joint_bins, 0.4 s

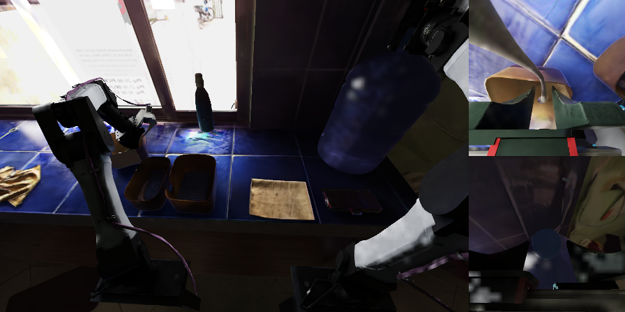R joints -22 91 97 -8 0 0, 470 -439 428, 93 -37 -3, -37 -93 -1, 87. L joints 27 138 127 -75 20 86, 441 448 69, 22 -27 -94, -86 -52 -5, 37. Camera -81 0 555, 69 5 -72, 5 -100 -2

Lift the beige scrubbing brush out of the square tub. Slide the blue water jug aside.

128 128 128 128 128 128 243 128 128 128 128 128 128 93
